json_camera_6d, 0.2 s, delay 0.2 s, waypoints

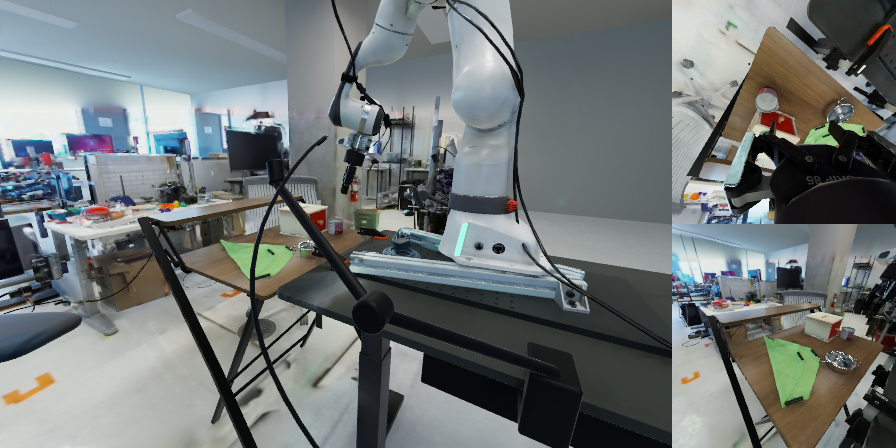R 28 -117 1075, -29 94 18, 1 19 -98, 91. Camera 335, 0 -97 -25
{"arm": {"position": [0.028, -0.117, 1.075], "rotation": [0.956, 0.288, 0.063, 0.008, 0.188, -0.982], "gripper": 0.091}}

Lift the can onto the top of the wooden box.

{"arm": {"position": [0.027, -0.094, 1.125], "rotation": [0.941, 0.298, 0.162, 0.093, 0.234, -0.968], "gripper": 0.091}}
